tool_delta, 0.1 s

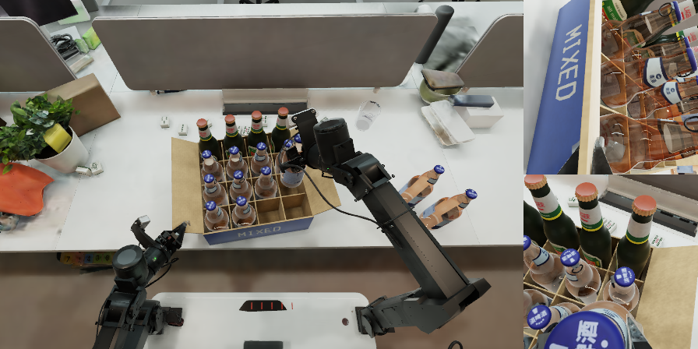R 91 589 405, -36 64 67, 88 0 47, 41. L -224 742 242, 40 37 84, 56 -82 9, 4. Camera 896, 0 87 48, 100 0 0

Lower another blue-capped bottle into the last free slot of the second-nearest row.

R492499502500499500459 L500500500500500500496
